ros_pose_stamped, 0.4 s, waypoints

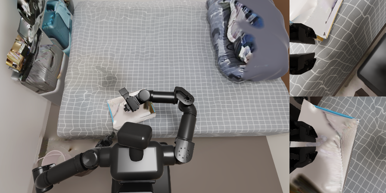R 355 81 214, 18 21 -96, 56 -83 -8, 12. L 166 240 82, 54 -4 -84, -46 82 -33, 23. Camera 7 -39 1360, 36 -1 -93, -2 -100 0
right_pose: {position: {x: 0.3552, y: 0.0811, z: 0.2145}, orientation: {x: -0.948, y: -0.284, z: -0.119, w: 0.076}}
right_gripper: {position: 0.0118}
left_pose: {position: {x: 0.1656, y: 0.2400, z: 0.0815}, orientation: {x: -0.281, y: 0.918, z: -0.102, w: 0.262}}
left_gripper: {position: 0.0235}

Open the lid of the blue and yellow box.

right_pose: {position: {x: 0.3572, y: 0.0811, z: 0.2225}, orientation: {x: -0.947, y: -0.285, z: -0.128, w: 0.076}}
right_gripper: {position: 0.0000}
left_pose: {position: {x: 0.1730, y: 0.2118, z: 0.0755}, orientation: {x: -0.209, y: 0.936, z: -0.066, w: 0.276}}
left_gripper: {position: 0.0220}
